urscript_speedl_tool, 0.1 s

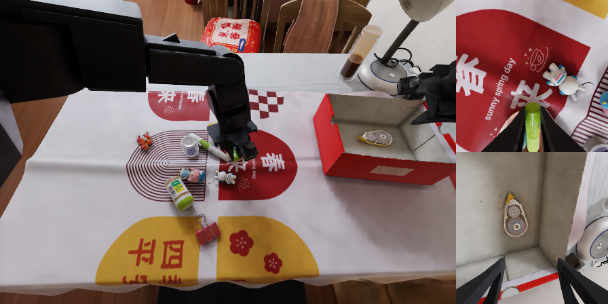R 437 358 318, 3 96 27, 8 -27 96, 60. L 21 456 249, 12 95 -28, -92 0 -39, 17. Base. Camera 500, 1 87 49, 100 -1 0

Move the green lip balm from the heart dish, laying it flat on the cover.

speedl(in_tool([0.004, 0.022, -0.043, -0.06, 0.03, 0.00]), a=5) # right
rq_move(101) # right
speedl(in_tool([0.000, 0.000, 0.000, -0.03, -0.01, 0.00]), a=5) # left
rq_move(231) # left
set_base([0.000, 0.000, 0.00])
